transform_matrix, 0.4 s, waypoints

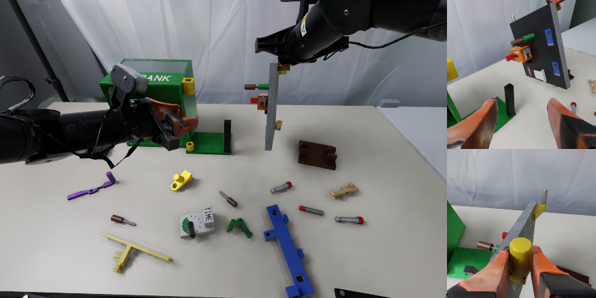R 434 -151 320, 80 4 -60, 5 -100 0, 20. L 330 71 239, 63 -72 -29, -75 -66 0, 50. Camera -14 -12 481, 72 0 -70, 0 -100 0
right matrix: 0.597 0.045 0.801 0.434 0.027 -0.999 0.036 -0.151 0.802 0.000 -0.598 0.320; gripper: 0.020
left matrix: 0.194 -0.751 0.631 0.330 -0.220 -0.660 -0.718 0.071 0.956 0.000 -0.293 0.239; gripper: 0.050

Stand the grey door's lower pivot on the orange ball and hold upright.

right matrix: 0.623 0.039 0.781 0.426 0.048 -0.999 0.011 -0.131 0.781 0.030 -0.624 0.293; gripper: 0.000
